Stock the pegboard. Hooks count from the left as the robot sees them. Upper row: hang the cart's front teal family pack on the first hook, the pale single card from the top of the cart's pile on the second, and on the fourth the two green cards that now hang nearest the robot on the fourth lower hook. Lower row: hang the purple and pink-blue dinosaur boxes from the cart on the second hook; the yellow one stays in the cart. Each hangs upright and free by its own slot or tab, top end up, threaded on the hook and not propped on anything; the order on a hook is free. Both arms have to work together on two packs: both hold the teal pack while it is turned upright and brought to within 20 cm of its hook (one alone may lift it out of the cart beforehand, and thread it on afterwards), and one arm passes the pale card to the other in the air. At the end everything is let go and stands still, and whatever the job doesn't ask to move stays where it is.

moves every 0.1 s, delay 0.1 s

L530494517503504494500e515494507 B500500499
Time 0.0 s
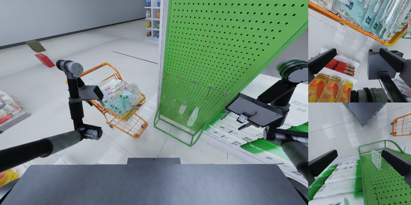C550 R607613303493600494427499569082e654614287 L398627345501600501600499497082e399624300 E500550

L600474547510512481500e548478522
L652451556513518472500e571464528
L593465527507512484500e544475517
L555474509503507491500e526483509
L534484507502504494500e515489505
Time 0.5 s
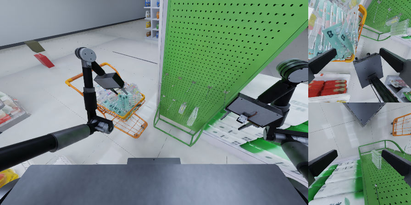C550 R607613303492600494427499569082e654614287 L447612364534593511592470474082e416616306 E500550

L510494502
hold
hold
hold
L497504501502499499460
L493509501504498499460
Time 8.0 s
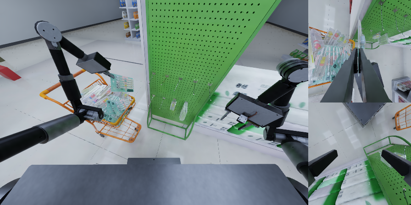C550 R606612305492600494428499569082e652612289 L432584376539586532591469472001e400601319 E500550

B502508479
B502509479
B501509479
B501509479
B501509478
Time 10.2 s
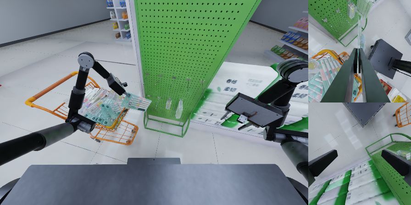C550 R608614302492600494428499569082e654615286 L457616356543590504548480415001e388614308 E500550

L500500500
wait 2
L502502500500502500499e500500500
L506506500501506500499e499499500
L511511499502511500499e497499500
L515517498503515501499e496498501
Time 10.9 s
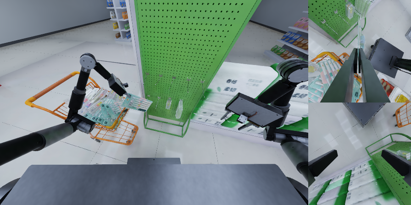C550 R608614302492600494428499569082e654615286 L460618356544590502541482410001e387614308 E500550

L518523497504518501499e495498501
L519527495504521500499e494498500
L519532494504522500499e494498501
L519535493504523500499e494497501
L517537492503523499499e494497501
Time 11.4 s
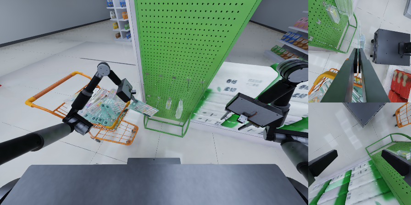C550 R608614302492600494428499569082e654615286 L471633354543590492501491400001e384613308 E500550

L514539492503522499499e494498500
L512539491504520499499e494498500
L509536491503518498499e494498500
L505532492502516498499e495498500
L504528493502512499499e496499500
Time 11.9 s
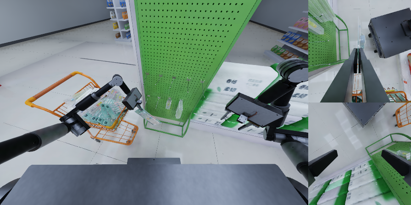C550 R608614302492600494428499569082e654615286 L477652349542589482463498407001e381612308 E500550

L502521495502509500499e497499500
L500512497501505500499e498500500
L500504499e499500499
hold
hold
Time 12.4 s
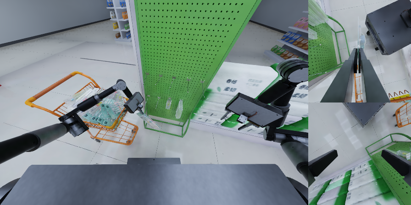C550 R608614302492600494428499569082e654616286 L478658348540589480456500410001e380611308 E500550

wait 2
R497502501500501501500e499502500
R487506505500504503500e495506499
R474512510499507506500e491510498
R462518515499510508500e486515497
R453524518499513510500e482520495
R445527520498515512500e478524492
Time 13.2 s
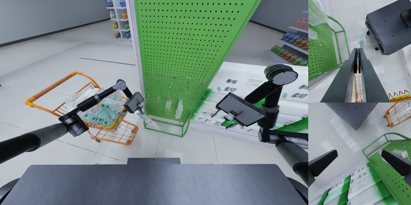C550 R592622309479598496441490580082e648622284 L478658348540589480456500410001e380611308 E500550

R438530522497518513500e474526490
R433533523496520513500e471528487
R431534523496521513500e469529484
R430535523496521514500e467529480
R430535520496521514500e466529476
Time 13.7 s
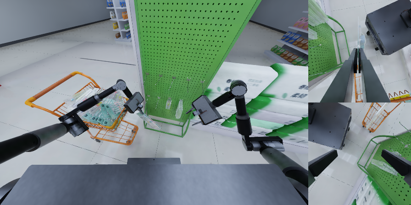C550 R551641326451587507486484598082e631637275 L478658348540589480456500410001e380611308 E500550

R433534518496521513500e466527474
R436532515495520513500e466524473
R439529512496519512500e466521472
R444526508497518511500e468518472
R450523505497516511500e471516472
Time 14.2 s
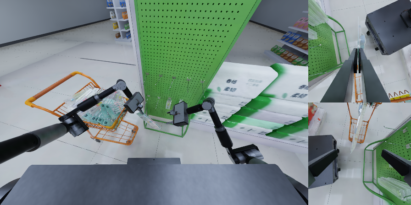C550 R521655334439576523524490597082e616648263 L478658348540589480456500410001e380611308 E500550

R456518502497513510500e473512475
R463514500498511508500e476509478
R470510499498509506500e481507482
R478507499499506505500e486504487
R488504499500503503500e493502492
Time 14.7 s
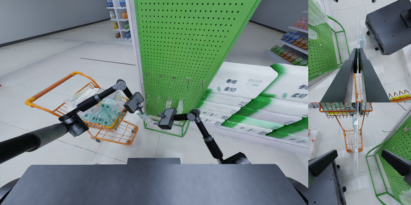C550 R503661336434567534543498590082e605653252 L478658348540589480456500410001e380611308 E500550

R497502498e497501497
hold
hold
hold
hold
R496504502500500500460
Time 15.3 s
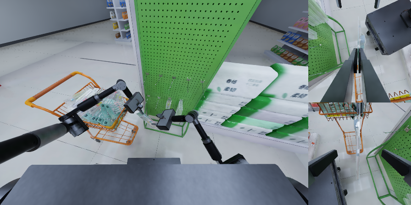C550 R502662335433566534544498590082e603654250 L478658348540589480456500410001e381611308 E500550

R492508504500500500460
R490509504499500500478
R490509504500500500489 Le505509496
R491509504 Le506510495
R494506502
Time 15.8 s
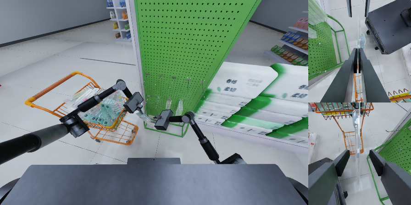C550 R498667337434567534545499589035e601654250 L478659348540589480456500410001e381613308 E500550

R493505502
R491507504
R493507503
R494506502
R494506502 Le504507496
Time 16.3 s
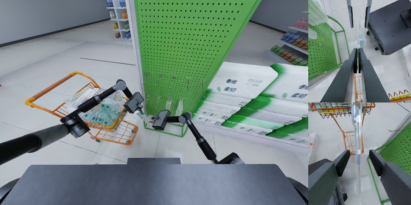C550 R494671339434567534545500589035e598654251 L478659348540589480456499410001e382613307 E500550

R496503502 Le504507496
R498501501
R499501500500500500465
R500500500500500500465
R500500500500500500490
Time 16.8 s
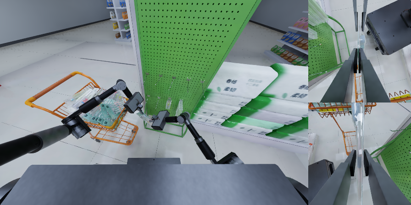C550 R493672339433567534545500589011e597654251 L478659348540589480455500411001e383615307 E500550

R500500500500500500490
R500500500500500500489
R499497504501500502490 L500495503501500502499
R497493508502500504490 L500490507503501504499
R496489512504501507490 L500483512505501507499
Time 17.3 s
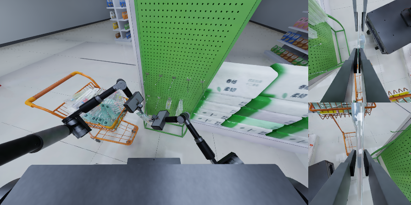C550 R492670341432564535545500589011e598654251 L477657349538591481455500411001e385612309 E500550

R495486516506501510490 L500479514506502509499
R494484519507501511490 L502475517507502511499
R494483521507502512490 L503472519507502513499e531477518
R494482521507502512490 L503471519508502513499e534478515
R494482521507502512490 L506471518508502512499
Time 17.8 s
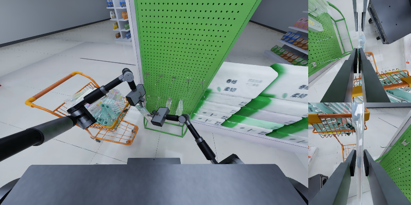C550 R488660352420540545548499588011e598654249 L478642359514599494452501412001e399599318 E500550

R493481521507502513490 L505472518508502513499
R493482521507501513490 L504473518508502513499e536480508
R493482521507502513490 L504474518507502513499e538485504
R494481522507502513490 L507475516507503512499
R493481521507501512490 L506475516508503512499
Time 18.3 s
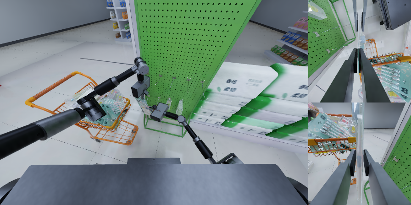C550 R485651363415515551551499586011e595654250 L479630368491599506449501414001e415588322 E500550

R493481521508502512490 L505476517508502513499e535482500
R492481520507502512490 L504478516507502512499e536488497
R493483519506502511490 L507481512506502511499
R494485515505501510490 L505485510505502509499
R495487513504501508490 L503487509504502507499e522495495
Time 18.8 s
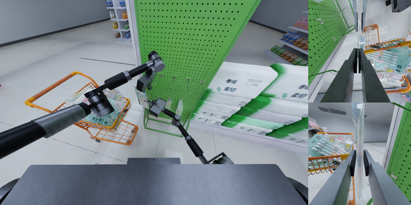C550 R482641374416490554554499584011e582652252 L481619376470593520446500416001e429579322 E500550

R497491510503501505490 L502491506503501505499e520503493
R498494506502501504490 L504495503502501503499
R499498503 L502498501501500502525
Re503500502 L500500500500500501525
Re505501503 L500500500500500500506
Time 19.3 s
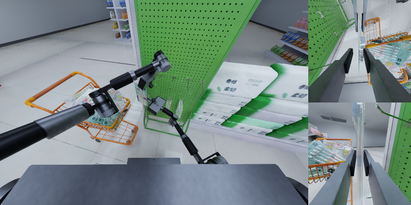C550 R481638377418483555556500583011e576650253 L482616378465591523445500416026e434578321 E500550

hold
hold
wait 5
L500490500
L500481500
L495477496500500500508
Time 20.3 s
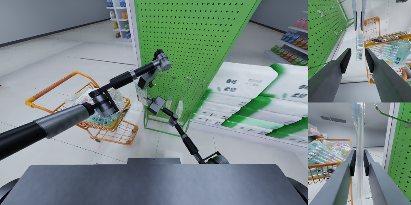C550 R482638377418483555556500583011e577650254 L481612378465591523445500416026e434577321 E500550

L490475492500501500508e498501500
L485476486500501500508e493509500
L481479480500500499506
L489489489
L498499499
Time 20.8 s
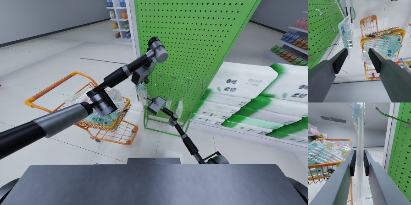C550 R481638377418483555556500583011e577650254 L474600371465591524444500417039e431577322 E500550

hold
hold
L499501501501499499500e496501501
L497504507505497495500e485504503
L495508512509496491500e471508505
L492511513511495487500e459510506
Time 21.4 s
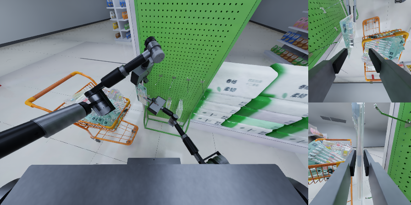C550 R482638377418483555556500583011e577650254 L474602374471591529448511415039e423579323 E500550

L490513510512494485500e450512505
L489515503511494483500e444511502
L491516494508494482500e441510499
L491517484505495483500e443508496
L492517477503497484500e446507493
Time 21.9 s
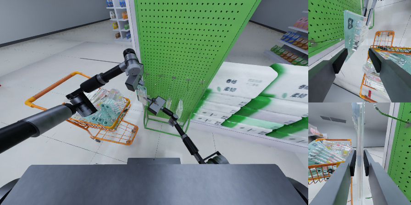C550 R482638377418483555556500583011e577650254 L471610373498590544468541415039e397584323 E500550

L492516475500497487500e454505492
L493512477499498490500e466502493
L495507486499499494500e479501495
L497504495e493500498
L500501498
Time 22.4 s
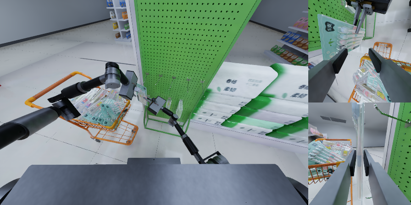C550 R481638377418483555556500583011e577650254 L469615364512589544477545414039e380585321 E500550

hold
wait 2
R501500505e501499506
R505500515e501496514
R505500517e500495515
R502500509e500497508
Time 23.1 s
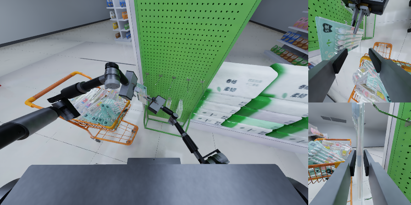C550 R482639381418483554555500583011e577649257 L469615364512589544477545414039e380586321 E500550

hold
hold
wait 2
R501500501e502500501
R503500502e503500503
R503500503e502500502
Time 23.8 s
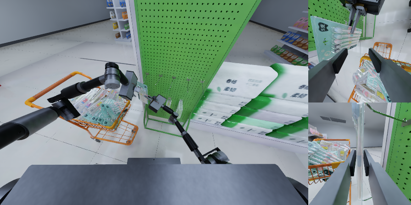C550 R483638383418483555556500583011e577649259 L469615364512589544477545414039e380586321 E500550

R502500502e501500502
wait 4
R500500501
R500500502
R501500502
R500500502
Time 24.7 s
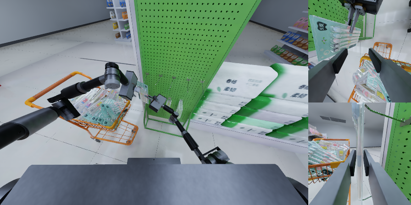C550 R484638384418483555556500583011e578649260 L469615364512589544477545414039e380586321 E500550

R500501502
R500500503
R500500503e506500505
R501500502e507500505
R500501502
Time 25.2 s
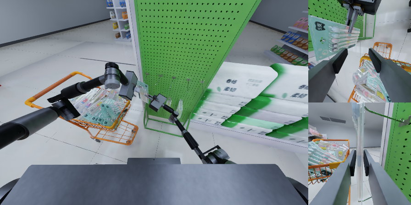C550 R484638385418483555556500583011e579648261 L469615364512589544477545414039e380586321 E500550

hold
R500500501
R500501502
R501501503
R501501502
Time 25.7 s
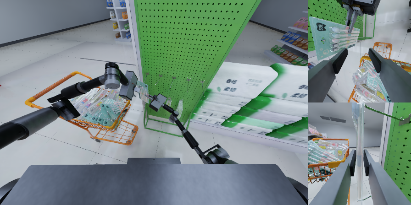C550 R484639386418483555556500583011e579648262 L469615364512589544477545414039e380586321 E500550

R500501502
R500501502
R500501502
Re505500504
Re506500503
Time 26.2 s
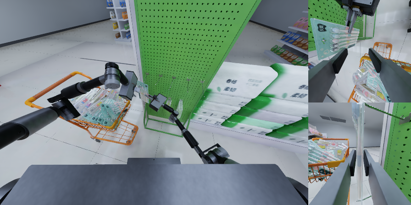C550 R484639387418482555556500583011e579648263 L469615364512589544477545414039e380586321 E500550

hold
hold
hold
hold
hold
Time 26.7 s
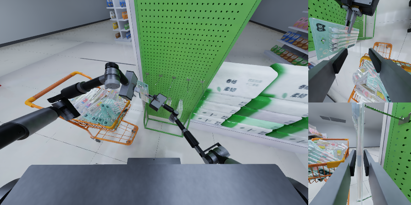C550 R484639387418483555556500583011e580648264 L469615364512589544477545414039e380586321 E500550

R501501503
R501503506
R501504507
R500503507
R501502510
R502500513
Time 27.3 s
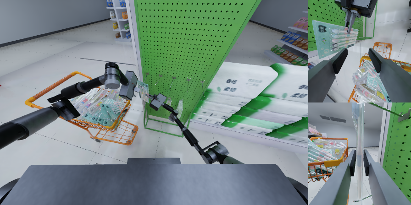C550 R485641391418483554555499583011e579646267 L469615364512589544477545414039e380586321 E500550

R503500514
R502499509
R500501503
R500503501
R500501500500500500523e505500503
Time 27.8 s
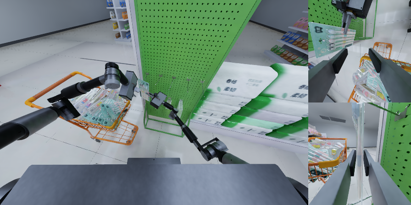C550 R485641394418483554555499583011e579644271 L469615364512589544477545414039e380586321 E500550

R500501500500500500523e505500502
R500501499500499499508
hold
hold
hold
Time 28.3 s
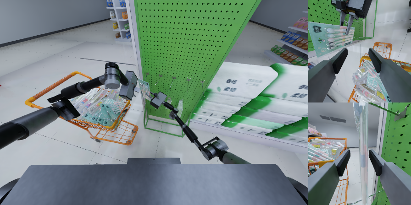C550 R486641395418483554555499583034e580644271 L469615364512589544477545414039e380586321 E500550

R501499500
R502498499
R509493494
R515488489
R523485486500500500510
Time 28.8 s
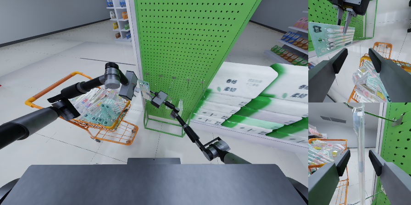C550 R489637393418482554555499583034e584646270 L469615364512589544477545414039e380586321 E500550

R526482483500500500510
R516489490
R504499497
hold
hold
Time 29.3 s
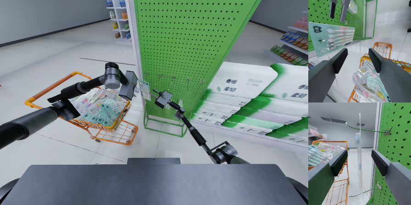C550 R496632389418482554555499583044e592649266 L469615364512589544477545414039e379585320 E500550

hold
L497500505500497500500e500499500
L487498516499491499500e497498500
L472496529497484498500e493497499
L457494541495477496500e489496498
L444493547494471494500e485495497
L431493548492466492500e483494496
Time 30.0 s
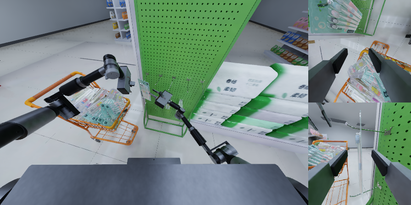C550 R496632389418482554555499583044e592649266 L451614380502592539512539408039e376584320 E500550

L421494545491462490500e481493495
L415495539490460488500e481492494
L412498530488460487500e481492494
L413500519487460485500e482492494
L418502509486461484500e481493493
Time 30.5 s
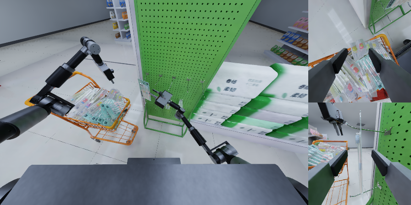C550 R496632389418482554555499583044e592649266 L405613399502598518579509439039e366580317 E500550

L427505501486463483500e483493493
L437506495487466482500e484495492
L447507490488471483500e485495493
L460507489489476485500e488495494
L470506490490481487500e491495496
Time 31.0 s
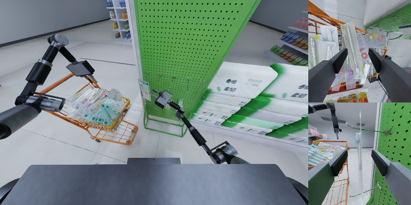C550 R496632389418482554555499583044e592649266 L373617396528596501596472497039e358578313 E500550

L480504492493486490500e494497497
L489501495496492495500e496499497
L496500498499498498500e498499499
hold
hold
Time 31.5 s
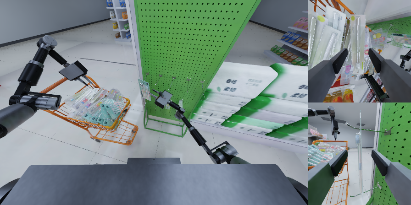C550 R496632389418482554555499583044e593649266 L367617393537593499592464513039e355577312 E500550

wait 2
R501501498497500500500 L502506501
R501503496494499501500 L504511501500500501500
R501503495494498501500 L504513501
R501502496495499500500 L503511501
R501503494495499500500 L504511501499500501500
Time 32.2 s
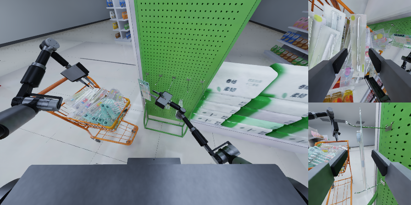C550 R496633387417486554554507584044e596649265 L368622394537593499592464512039e356579311 E500550

R500504491494499500500 L505513501
R499505491494499500500 L505513501
R499505491494499500500 L504513501500501501500
R500505491494499500500 L505513501
R500503494496499500500 L504510501
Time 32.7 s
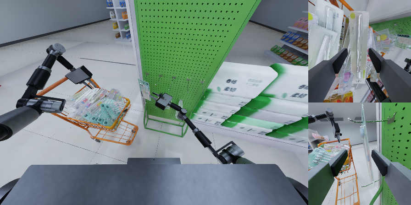C550 R496635382416492554552518584044e603649265 L371628395535594499593465512039e357582311 E500550

R500504494494499500500 L503510500
R499505492491499500500 L504512500
R499504491491499499500 L505514499
R500503493494499499500 L504509499
R501503494492499499500 L503509499
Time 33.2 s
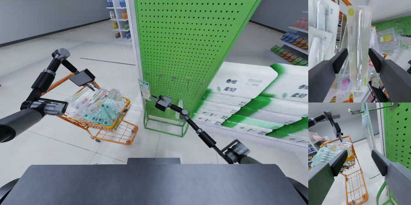C550 R495638378415500553551530581044e612648267 L373634394535594498593466512039e358586311 E500550

R499504492487499499500 L504512500
R500503494491499499500 L504510500e506506501
R501503495491499498500 L503507500
R499505492486500497500 L503507500
R500503492486500496500 L502505499
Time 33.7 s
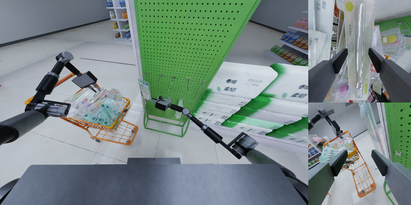C550 R495641374415515550551548571044e622642274 L374639395535594498593466512039e360589311 E500550

R501502494486500496500 L501503499
R500503493486500497500 L501501500499500500494
R500502493486501497500 L501500500499500500494
R500502493486502496500 L500500500500500500487
R499502493486501495500 L500500500500500500487
